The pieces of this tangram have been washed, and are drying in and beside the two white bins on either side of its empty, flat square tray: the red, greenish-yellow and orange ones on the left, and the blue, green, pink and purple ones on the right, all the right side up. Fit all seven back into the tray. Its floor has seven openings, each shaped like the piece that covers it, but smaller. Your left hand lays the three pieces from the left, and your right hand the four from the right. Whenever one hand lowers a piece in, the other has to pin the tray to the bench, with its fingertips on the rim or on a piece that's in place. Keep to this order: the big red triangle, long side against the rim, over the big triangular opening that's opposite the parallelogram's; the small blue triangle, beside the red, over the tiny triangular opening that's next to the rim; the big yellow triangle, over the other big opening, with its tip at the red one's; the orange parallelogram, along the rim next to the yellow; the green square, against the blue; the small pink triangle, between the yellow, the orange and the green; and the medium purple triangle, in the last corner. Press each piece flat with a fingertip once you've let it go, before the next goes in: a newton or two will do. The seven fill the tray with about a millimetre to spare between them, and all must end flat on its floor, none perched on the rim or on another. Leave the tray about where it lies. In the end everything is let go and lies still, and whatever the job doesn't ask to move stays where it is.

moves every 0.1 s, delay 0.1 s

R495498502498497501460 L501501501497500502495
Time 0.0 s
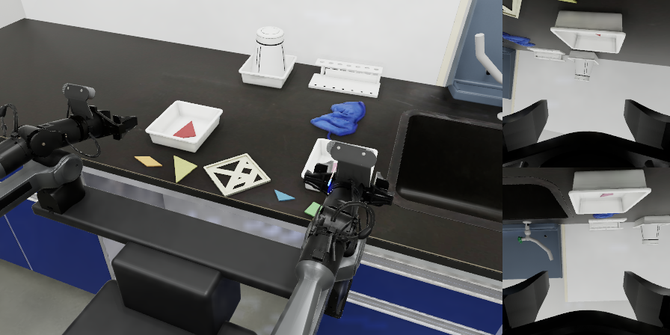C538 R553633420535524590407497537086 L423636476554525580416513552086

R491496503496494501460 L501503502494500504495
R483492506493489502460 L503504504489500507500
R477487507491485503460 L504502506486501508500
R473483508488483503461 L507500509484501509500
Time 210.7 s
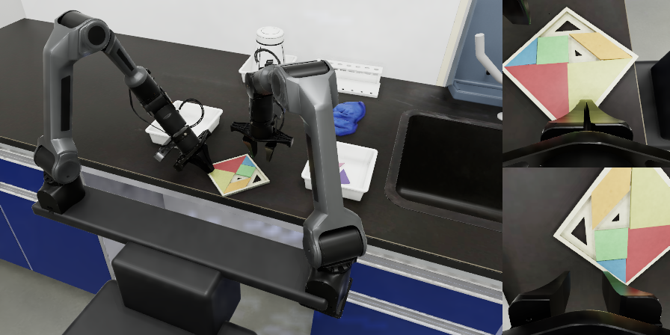C538 R510669479502599510410497543036 L475676474555581480461504408000

R542490494499510502500 L497504501
R530496494499507502500 L497504501
R530497494499507502500 L498504501
R533496494499508502500 L497504501
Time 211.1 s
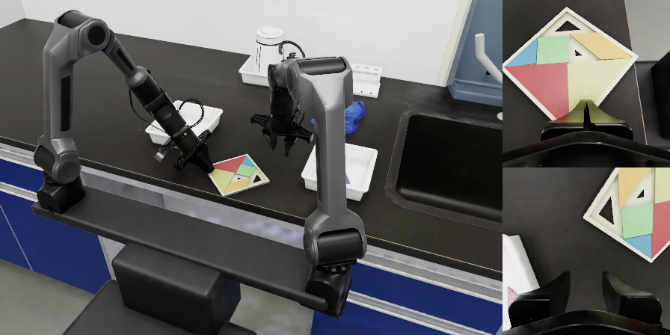C538 R521664479502599511414496551036 L475676474555581480461504408000

R541493495499510502500 L497504502
R530497496499508502500 L497504501
R531499496499508502500 L498504501
R534500495499508502500 L498504501
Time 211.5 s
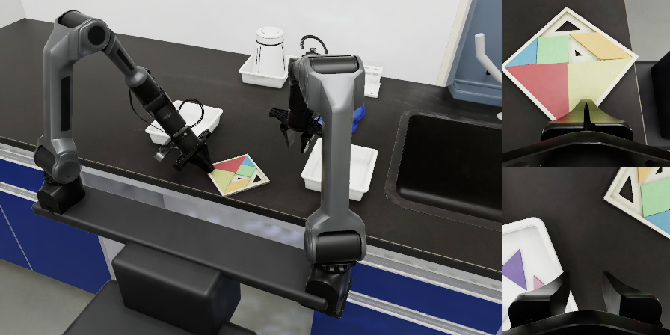C538 R532661479502599513419494558036 L475676474555581480461504408000

R541498495499510503500 L498504501
R530500496499508502500 L497504502
R530506498498507502500 L497504502
R533511500497507502500 L497504501
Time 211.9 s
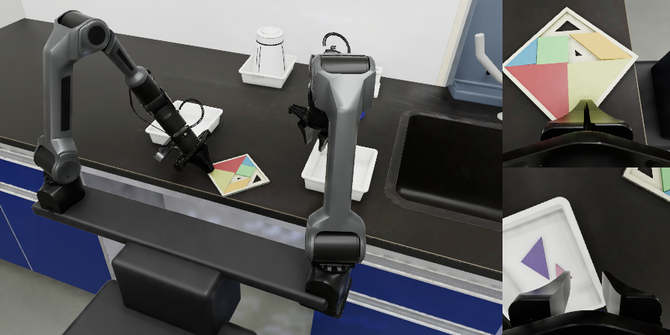C538 R542659478502599513424493565036 L475676474555581480461504408000

R540514502497508502500 L498504501
R533524505495505502500 L498504501
R522530506493502502500 L497504501
R512531506493500502500 L497504501
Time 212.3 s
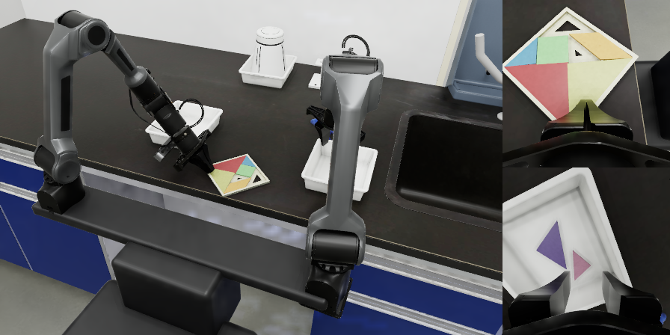C538 R554662479502599510429495570036 L475676474555581480461504408000

R508528504494500502500 L498504501
R507523503495500502500 L498504501
R505519502496500502500 L497504501
R504517501497500502500 L497504501
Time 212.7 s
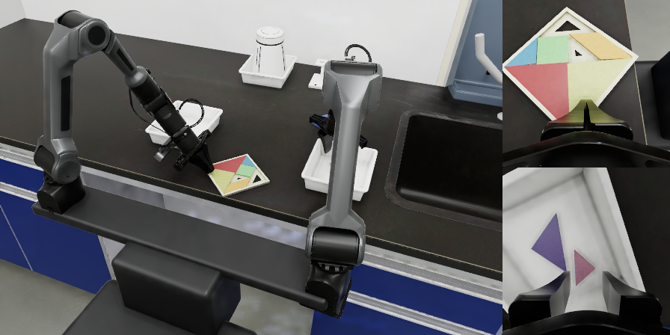C538 R556669481501600505428498570036 L475676474555581480461504408000

R502516500497500502500 L497504501
R501515500497500502500 L497504501
R501514501497500502500 L497504501
R501514500497500502500 L497504501
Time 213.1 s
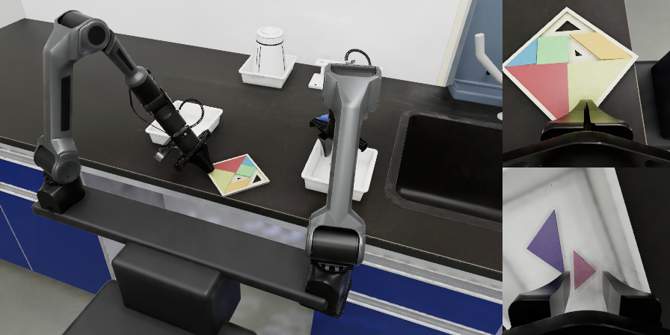C538 R557673482501600503428499569036 L475676474555581480461504408000

R501512499497500502500 L498504501
R500509498 L497504501
R501507498 L497504501
R501506498 L497504501
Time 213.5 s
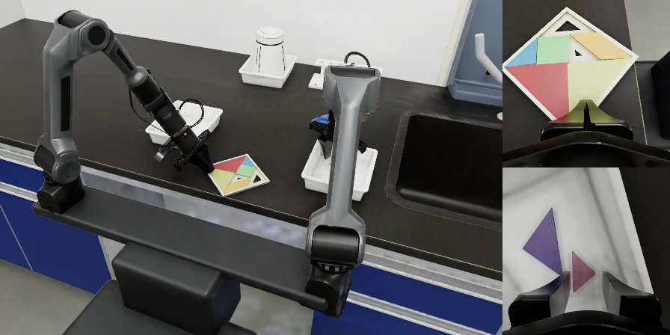C538 R557675482501600501427500568036 L475676474555581480461504408000

R500505498 L497504501
R500505497 L498504501
R500504497 L498504501
R501503498 L497504501
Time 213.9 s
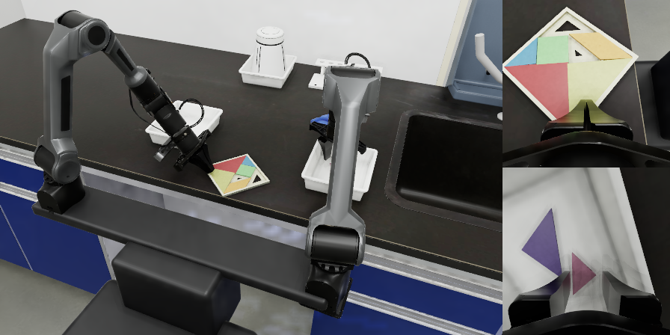C538 R557675482500600501427499569036 L475676474555581480461504408000

R500502499 L497504502
L497504501
L498504501
L498504501
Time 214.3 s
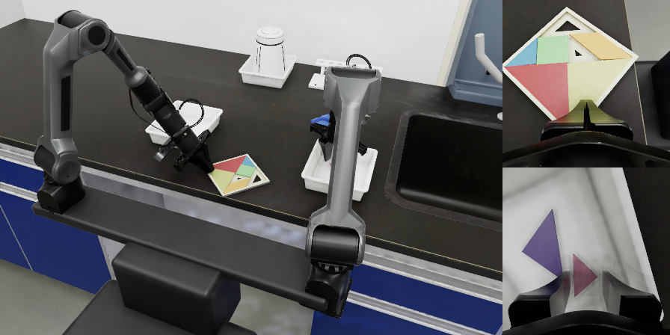C538 R557676482499600500428499569036 L475676474555581480461504408000

L497504501
R500501500 L497504502
R501503500 L497504501
R501504501 L498504501
R501505501 L498504501
R501505501 L497504501
R501503502 L497504501
R501503502 L497504501
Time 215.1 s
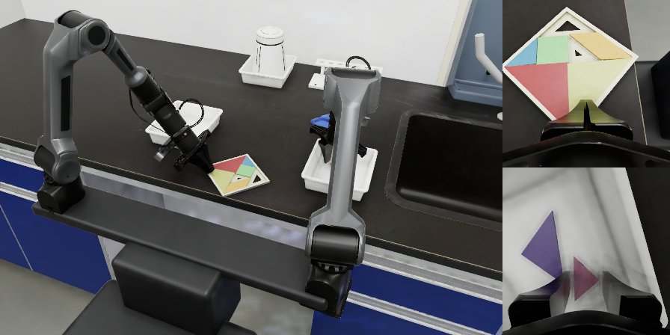C538 R557677481499600499428500569036 L475676474555581480461504408000

R501503501 L497504501
R501504501 L497504501
R501504502 L498504501
R501504502 L498504501
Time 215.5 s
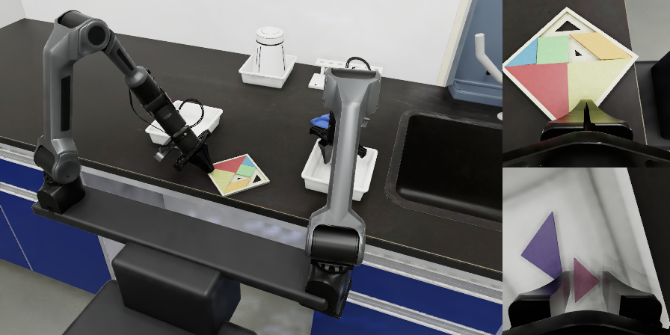C538 R557678481499600498428500569036 L475676474555581480461504408000

R501504502 L497504501
R501504502 L497504502
R501504502 L497504501
R501503501 L498504501
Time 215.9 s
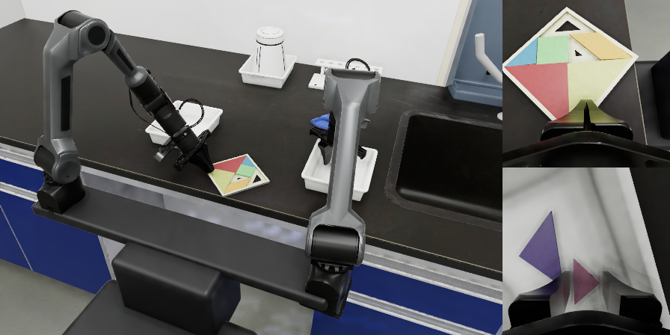C538 R557679481499600498428500569036 L475676474555581480461504408000

R501503501 L498504501
R501502501 L497504501
R501502501 L497504502
R501502501 L497504501
R501502501 L498504501
R501502500 L498504501
R500502499 L497504501
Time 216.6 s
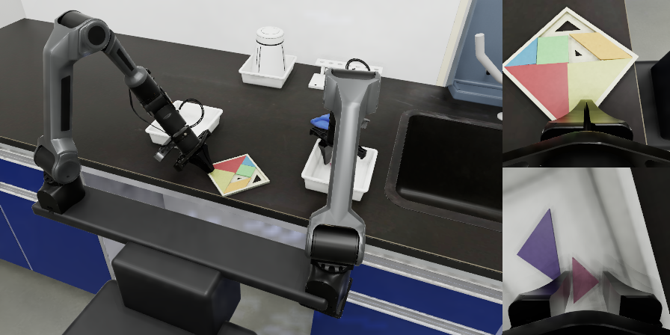C538 R557679482499600499428500569036 L475676474555581480461504408000

R500502499 L497504501
R500502499 L497504501
R500502499 L497504501
R500502499500501499495 L497504501
R500502499500501499495 L497504501
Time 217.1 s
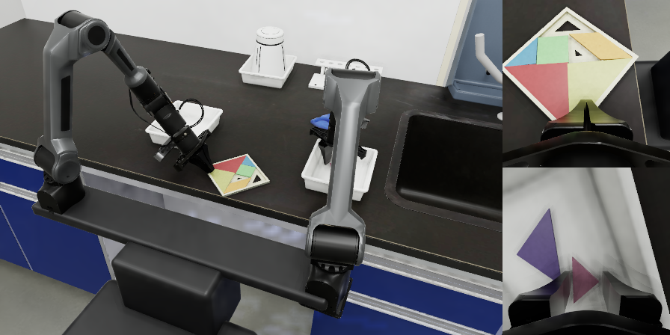C538 R557679482499600500428499569035 L475676474555581480461504408000

R500502500500500500493 L498504501
R499502500500500500493 L497504501
R499502500500500500493 L497504502
R498502500500500500493 L497504501
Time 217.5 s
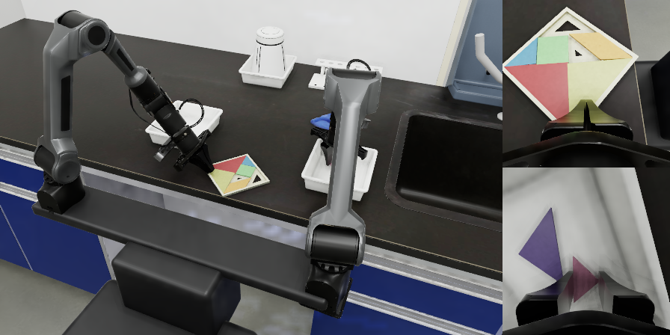C538 R558679482499600500428499569027 L475676474555581480461504408000

R498502500500500500495 L498504501
R498502500500500500495 L498504501
R498502500499500500507 L497504501
R498502500 L497504501
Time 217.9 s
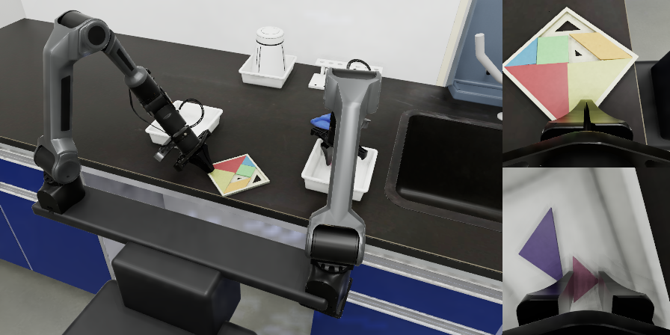C538 R558679482499600500428499569027 L475676474555581480461504408000

R498502500 L497504501
R498502500 L497504501
R498502500 L497504501
R498502500 L498504501
R498502500 L497504501
R498502500 L497504502
R500496503501500500500 L497504501
R501491505502500499500 L498504501
R501486505 L498504501
R501481504 L497504501
R496473500502503500500 L497504502
R492466496504506500500 L497504501
R481457488505510500500 L498504501
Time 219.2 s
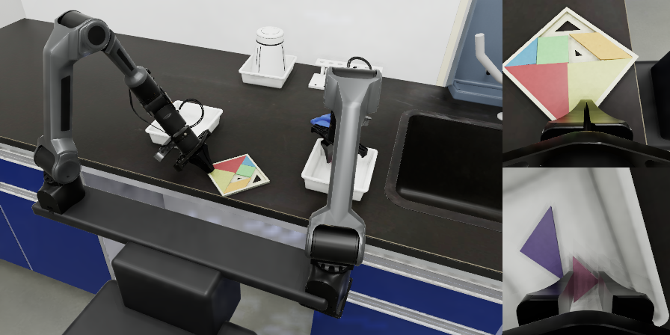C538 R558677482500600502428499570027 L475676474555581480461504408000

R470454480505513501500 L498504501
R460462481504512501500 L497504501
R456473484503510502500 L497504501
R455482486501508502500 L497504501
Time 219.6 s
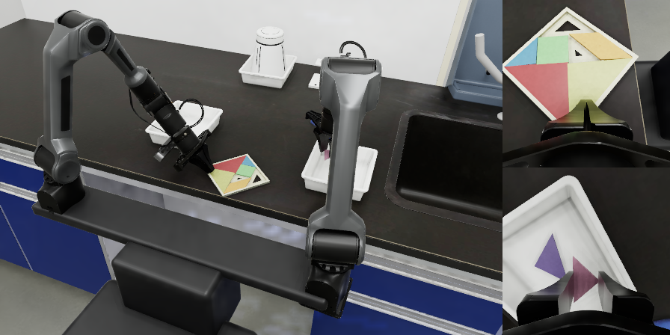C538 R549664477500600507438494579027 L475676474555581480461504408000

R470489491501505501500 L497504501
R470494494500504500500 L497504501
R466499495499504500500 L498504501
R459502495498504500500 L497504501
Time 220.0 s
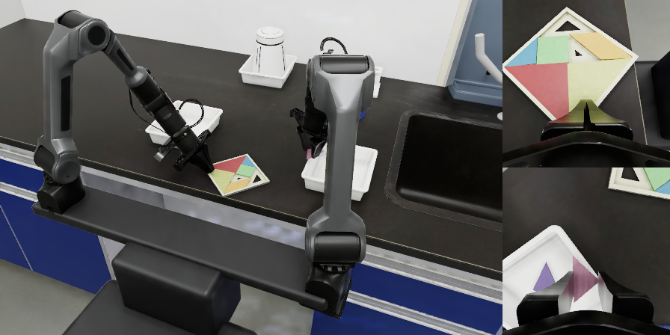C538 R540661473499600507443494582027 L475676474555581480461504408000

R469501496 L497504501
R471504496498502499500 L497504501
R469509495497503499500 L497504501
R463512495497504499500 L497504501
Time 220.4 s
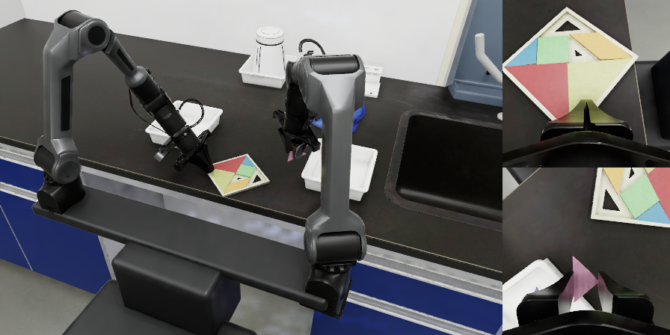C538 R527662472498600506446494584027 L475676474555581480461504408000

R471510496497502499500 L497504501
R471511497498503499500 L498504501
R469512498498504499500 L497504501
R462514498497505499500 L497504501
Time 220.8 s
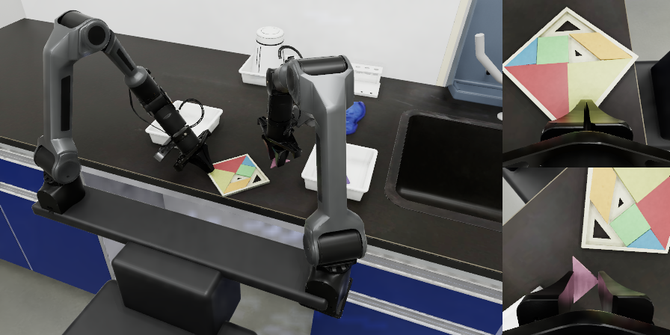C538 R516666470498600503449497586027 L475676474555581480461504408000

R471509500498503499500 L497504501
R473508500499503498500 L497504501
R475507500499503498500 L497504501
R475507501499503499500 L497504501
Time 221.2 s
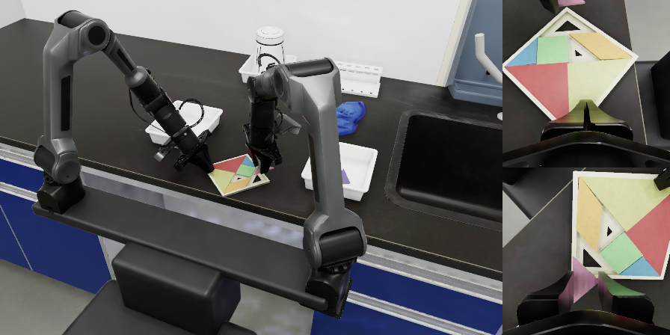C538 R506671469499600500453500588027 L475676474555581480461504408000

R477506501499502499500 L498504501
R482504501 L497504501
R485503501499502499500 L497504501
R487502501 L497504501
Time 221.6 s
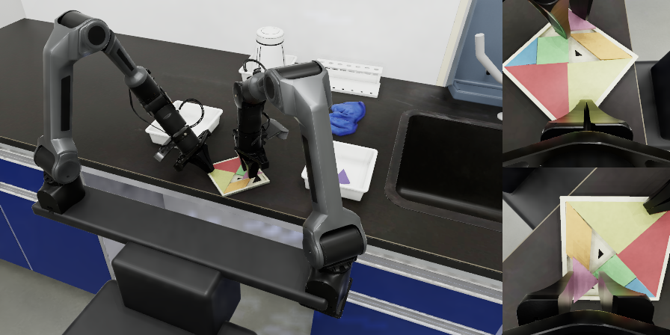C538 R500674468499600499455501589027 L475676474555581480461504408000

R488501501 L498504501
R489501501500501499500 L498504501
R489500501 L497504501
R489500501500502499500 L497504502
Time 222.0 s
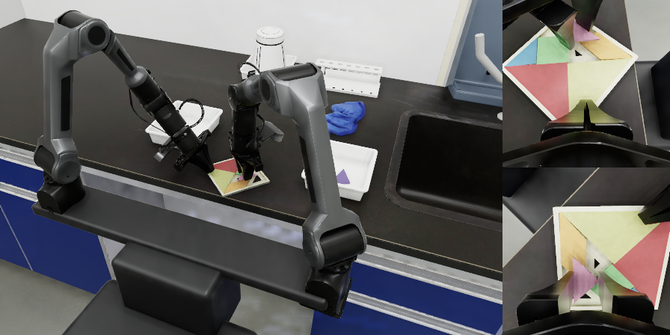C538 R497676468500600498457501590027 L475676474555581480461504408000

R491499501 L497504501
R494498501 L497504501
R496497502 L498504501
R497496502 L497504501
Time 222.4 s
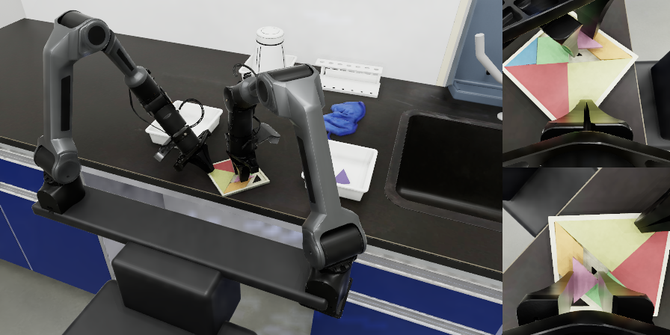C538 R495677468500600498459501591027 L475676474555581480461504408000

R497496502 L497504501
R498496502 L497504501
R499497501 L497504501
R501498499 L497504501
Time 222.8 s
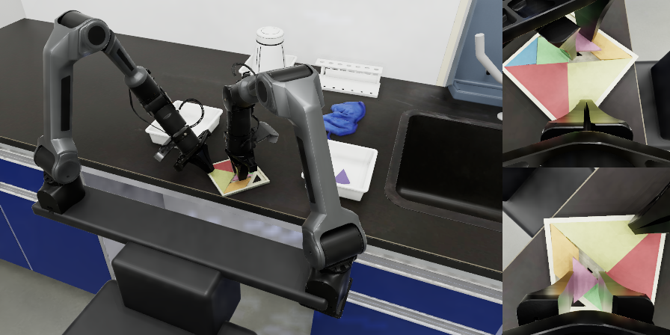C538 R494676469499600499459500591027 L475676474555581480461504408000

R502499498 L498504501
L498504501
L497504501
L497504501
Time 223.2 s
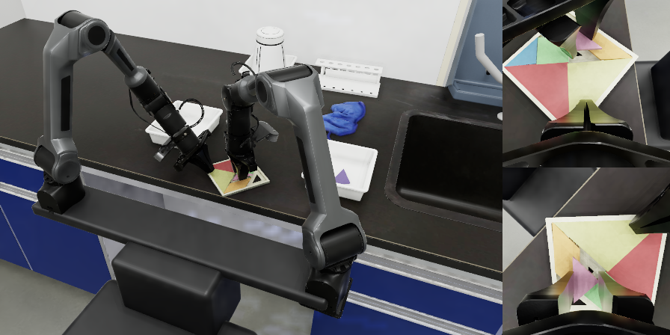C538 R494676469500600499459501591027 L475676474555581480461504408000

L497504501
L497504501
R499502502 L497504501
R498504504 L498504501
R497506505501500500500 L497504501
R497506504 L497504501
R497505504 L497504501
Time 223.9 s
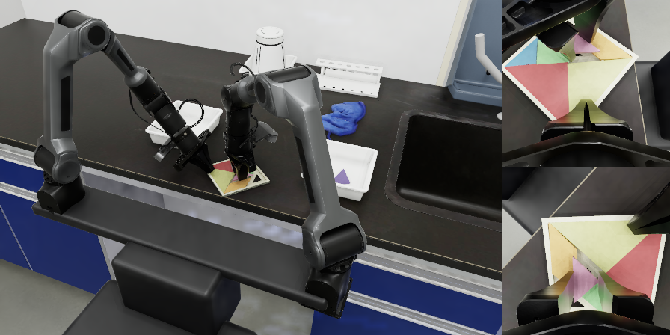C538 R494677469501600498458502591027 L475676474555581480461504408000

R496504504502500501500 L498504501
R497503504 L497504501
R497503504 L497504502
R498503503 L497504501
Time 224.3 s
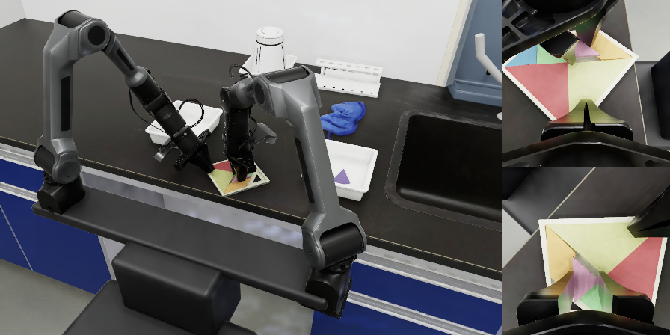C538 R493678470501600499458501591027 L475676474555581480461504408000

R499502502 L497504501
R499502502 L498504501
R499502502 L498504501
R499502501 L497504501
L497504501
L497504501
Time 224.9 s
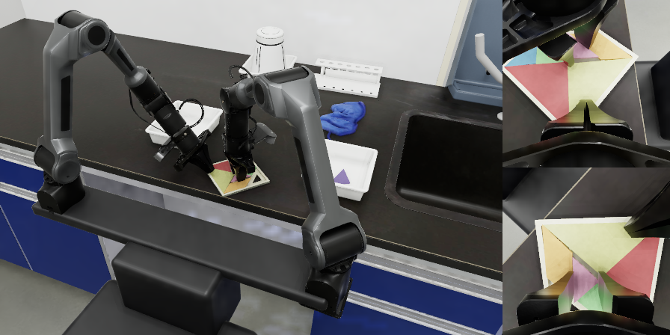C538 R493678470500600500458500591027 L475676474555581480461504408000

L497504501
L497504501
L497504501
L498504501
L497504501
R499500499 L497504501
R499500498 L497504501
R498501498 L497504501
R498501498 L497504501
R499501498 L497504501
R499500498 L498504501
R498500498 L497504501
R498501498 L497504501
R499500499 L497504501
L497504501
L497504501
R499500499499499500514 L498504501
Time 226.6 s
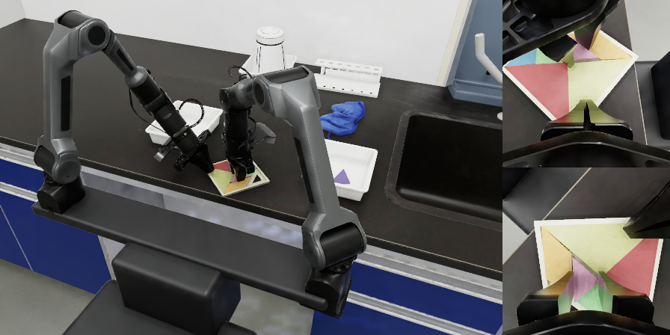C538 R493678470500600500459500591027 L475676474555581480461504408000

R500500499500500500505 L497504501
L497504501
R501501498 L497504501
L497504501
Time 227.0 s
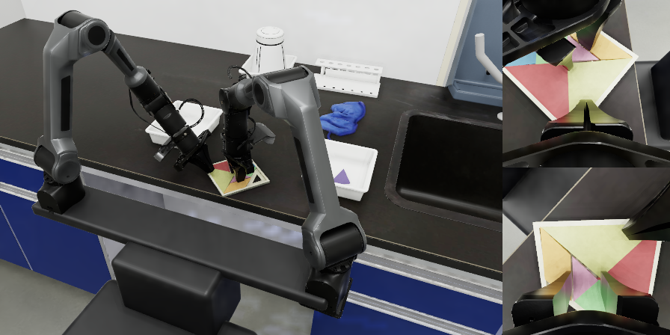C538 R492678470500600501458499591032 L475676474555581480461504408000

L497504501
L497504501
R500498500 L498504501
R500495500 L497504501
R500493500 L497504501
R500491500 L497504501
R501491500 L497504501
R501492501 L497504501
R501492503 L497504501
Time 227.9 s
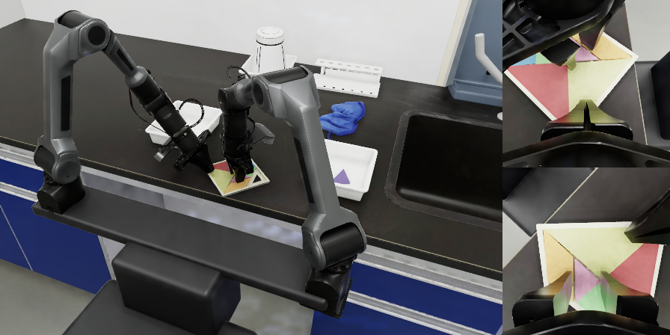C538 R492678469501600500458500591032 L475676474555581480461504408000

R502492503 L498504501
R502492503 L497504501
R502492503 L497504501
R501492503 L497504501
R500493503 L498504501
R500495504 L497504501
